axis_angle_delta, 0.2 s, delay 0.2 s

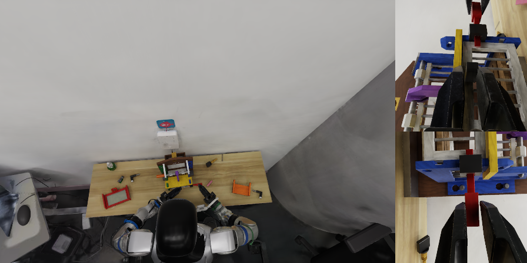R 240 -77 104, 77 64 1, 0 -1 100, 11. L 223 30 113, 61 -79 0, 0 1 -100, 10. Camera 30 -40 1205, 43 -2 -90, -1 -100 2

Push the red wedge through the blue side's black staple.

right position: -0.2 1.3 0.1; rotation: 0.82 0.52 -0.25 0.1; gripper: 0.0
left position: 0.0 0.0 0.0; gripper: 0.0
